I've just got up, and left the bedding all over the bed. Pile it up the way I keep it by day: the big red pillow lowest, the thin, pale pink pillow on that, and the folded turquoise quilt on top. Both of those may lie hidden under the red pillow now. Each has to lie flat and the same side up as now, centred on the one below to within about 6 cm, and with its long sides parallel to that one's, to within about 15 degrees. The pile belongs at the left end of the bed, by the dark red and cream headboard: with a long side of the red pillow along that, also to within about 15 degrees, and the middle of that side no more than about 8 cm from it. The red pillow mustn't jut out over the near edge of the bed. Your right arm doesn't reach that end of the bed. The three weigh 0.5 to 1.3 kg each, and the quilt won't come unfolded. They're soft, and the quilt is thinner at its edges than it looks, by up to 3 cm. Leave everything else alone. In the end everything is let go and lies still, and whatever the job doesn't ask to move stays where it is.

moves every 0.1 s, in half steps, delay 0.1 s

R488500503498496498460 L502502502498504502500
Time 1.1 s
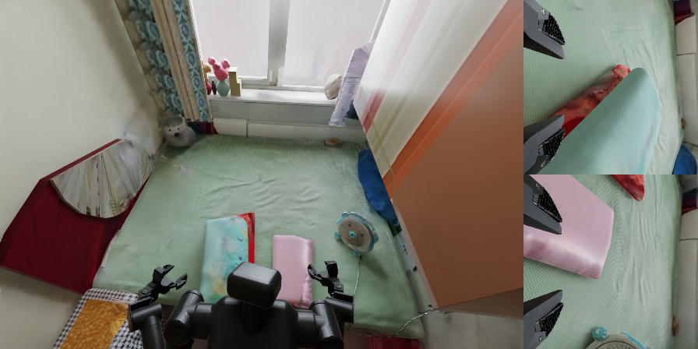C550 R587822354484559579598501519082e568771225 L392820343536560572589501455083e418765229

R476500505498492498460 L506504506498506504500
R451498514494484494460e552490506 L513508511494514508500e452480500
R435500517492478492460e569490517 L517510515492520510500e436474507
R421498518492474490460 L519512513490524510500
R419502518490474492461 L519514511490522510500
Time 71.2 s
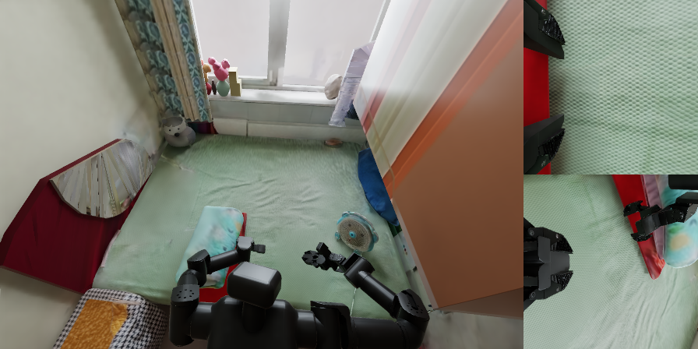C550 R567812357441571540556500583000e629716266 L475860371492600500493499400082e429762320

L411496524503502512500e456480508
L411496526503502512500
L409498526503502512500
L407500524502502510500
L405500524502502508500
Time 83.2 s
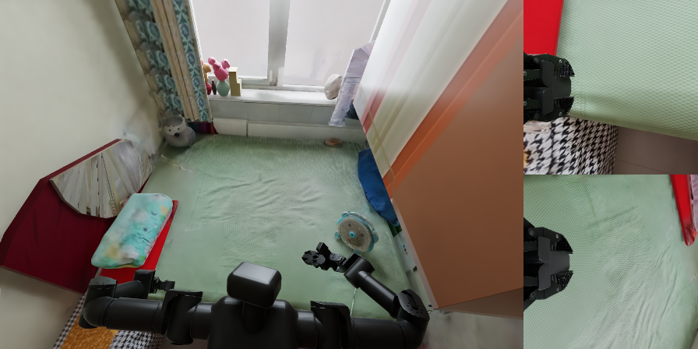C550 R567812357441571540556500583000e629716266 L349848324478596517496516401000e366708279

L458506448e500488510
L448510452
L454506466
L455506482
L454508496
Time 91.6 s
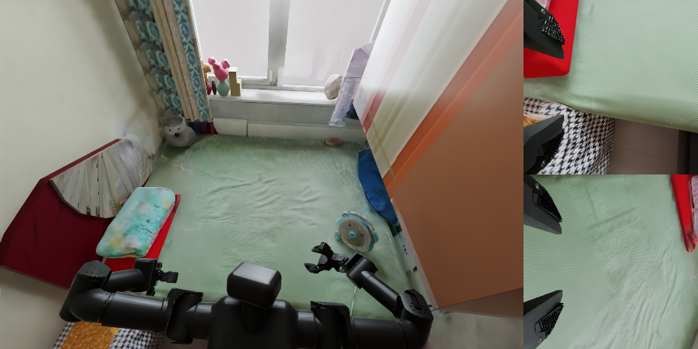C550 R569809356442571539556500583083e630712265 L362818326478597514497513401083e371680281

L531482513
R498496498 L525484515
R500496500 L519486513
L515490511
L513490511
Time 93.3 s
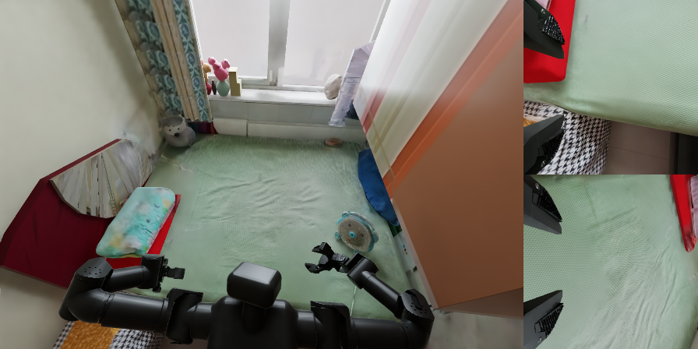C550 R569809356442571539556500583083e630711265 L371813329478597514497513401083e372677281

hold
hold
hold
hold
hold
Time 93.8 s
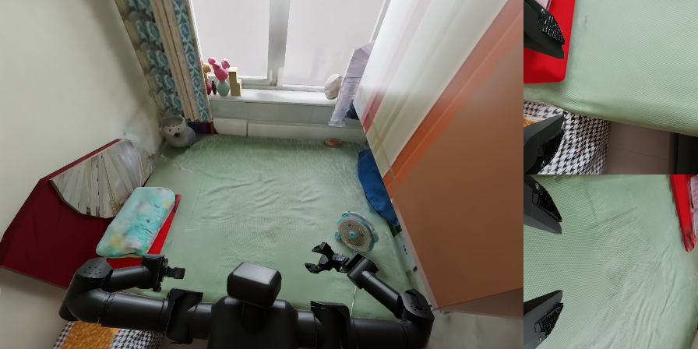C550 R569809356442571539556500583083e630711265 L371813329478597514497514401083e372677281

hold
hold
hold
hold
hold
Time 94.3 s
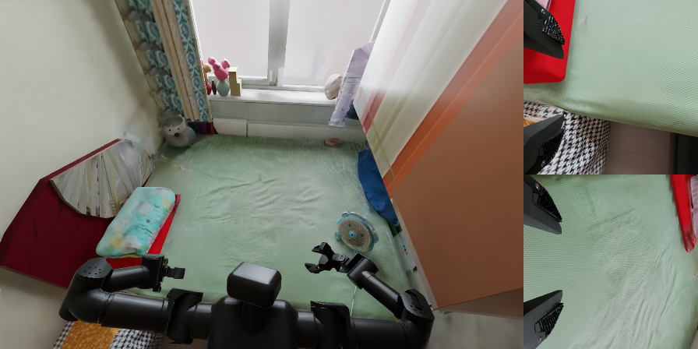C550 R569809356442571539556500583083e630711265 L371813330478597514497514401083e372677281

hold
hold
hold
hold
hold
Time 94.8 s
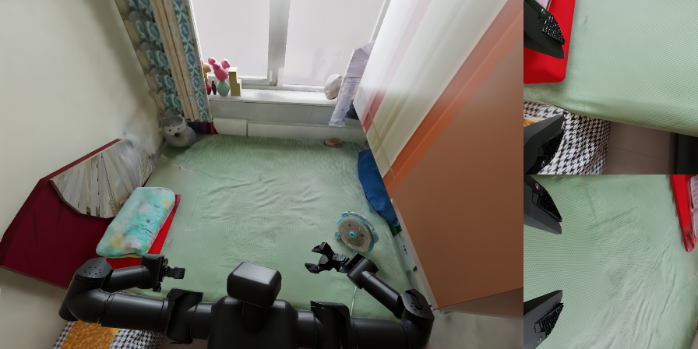C550 R569809356442571539556500583083e630711265 L371813330478597514497514401083e372677281

done
